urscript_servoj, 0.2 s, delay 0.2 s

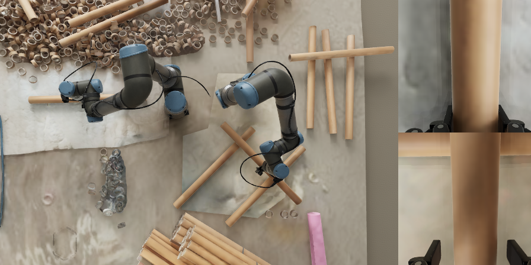R joints -257 -98 -120 -54 90 -16, -477 -198 62, 1 0 -100, -49 87 0, 74. L joints -5 -109 -116 -46 91 7, 177 719 9, 1 0 -100, 98 -21 1, 46. Camera -211 247 1663, 1 -7 -100, -25 -96 7
servoj([-4.4777, -1.7074, -2.0971, -0.9415, 1.5787, -0.2864]) # right
rq_move(40) # right
servoj([-0.0909, -1.9068, -2.0232, -0.8066, 1.5847, 0.1190]) # left
rq_move(120) # left

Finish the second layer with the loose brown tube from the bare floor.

servoj([-4.4675, -1.6313, -2.0402, -1.0771, 1.5792, -0.2762]) # right
rq_move(0) # right
servoj([-0.0640, -1.7787, -1.9819, -0.9749, 1.5852, 0.1472]) # left
rq_move(236) # left
